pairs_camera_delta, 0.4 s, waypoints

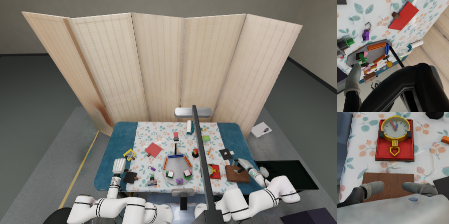R 533 454 1106, -59 57 57, 5 -68 73, 31, tips 1 94 117, -11 124 144, -15 84 77, -31 79 71, -50 84 67. L -294 384 1038, 69 4 72, -17 -96 21, 102, tips 35 67 144, 43 157 141, 39 79 81, 55 75 68, 71 79 61. Camera 1216, -1 -70 -72

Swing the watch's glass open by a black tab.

R: position x=-124 y=-15 z=+63 rotation rx=-5.3 ry=-12.0 rz=+5.4 grip=-4 thumb thumb_x=+0 thumb_y=+0 thumb_z=-1 index index_x=+0 index_y=+0 index_z=+0
